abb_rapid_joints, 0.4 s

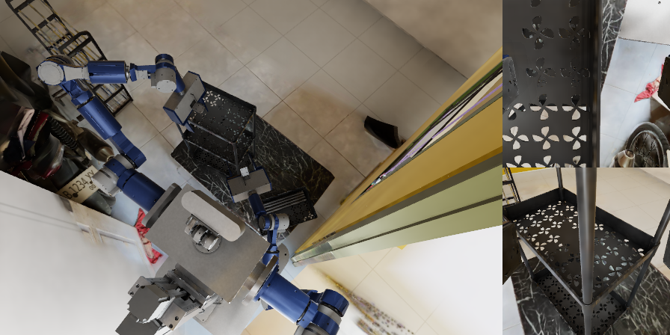R joints -105 108 46 -112 2 50 -28, 318 152 414, 53 75 -39, 82 -58 0, 86. L joints -77 46 56 -121 -142 71 38, 318 332 579, 2 -17 -98, -99 -13 0, 86. Camera -4 -144 1664, 25 18 -95, 58 -81 0
T_ROB_R: MoveAbsJ [-104.9,108.2,46.0,-112.3,2.4,50.1,-28.1], vmax, fine, tool0;
T_ROB_R: g_MoveTo 86.0;
T_ROB_L: MoveAbsJ [-76.7,45.9,55.8,-121.3,-141.6,70.5,38.2], vmax, fine, tool0;
T_ROB_L: g_MoveTo 86.0;

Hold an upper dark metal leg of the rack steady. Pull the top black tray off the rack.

T_ROB_R: MoveAbsJ [-104.4,108.8,46.0,-110.7,2.2,49.3,-28.0], vmax, fine, tool0;
T_ROB_R: g_MoveTo 61.0;
T_ROB_L: MoveAbsJ [-76.2,46.1,56.0,-122.5,-141.1,69.0,37.4], vmax, fine, tool0;
T_ROB_L: g_MoveTo 52.0;
